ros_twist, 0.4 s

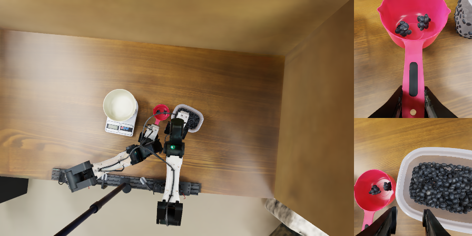R 341 -240 123, 53 3 -85, -20 -97 -16, 26. L 287 -124 40, 64 -17 -75, -27 -96 -2, 20. Camera 271 -250 1342, 7 1 -100, 10 -99 0

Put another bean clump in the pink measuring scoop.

right_twist: {linear: {x: 0.018, y: -0.037, z: -0.024}, angular: {x: -0.25, y: 0.18, z: 0.41}}
right_gripper: {position: 0.027}
left_twist: {linear: {x: 0.000, y: 0.000, z: 0.000}, angular: {x: 0.00, y: 0.00, z: 0.00}}
left_gripper: {position: 0.000}
